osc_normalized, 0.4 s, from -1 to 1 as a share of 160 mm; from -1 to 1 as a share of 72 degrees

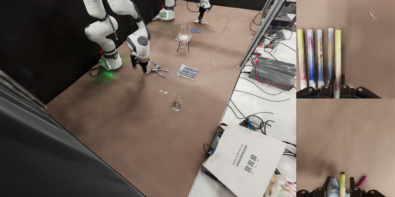R 305 -473 43, -21 19 -96, -68 67 29, 32. L 393 568 28, 0 0 -100, 5 -100 0, 10. Camera 886 -1148 840, -38 45 -81, 82 56 -8

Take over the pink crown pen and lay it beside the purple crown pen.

[0.000, 0.000, 0.000, -0.002, 0.000, 0.002, 1.00, -0.001, 0.001, -0.001, 0.001, 0.001, -0.005, 0.43]
